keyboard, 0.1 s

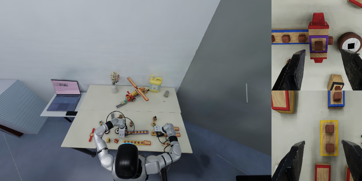R 192 1000 318, -48 88 -3, -3 1 100, 51. L -124 987 338, 0 100 -1, -100 0 -2, 50. Camera 1066, 0 76 65, 100 1 0

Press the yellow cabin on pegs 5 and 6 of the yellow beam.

R> d2 r1 w2 L> x2
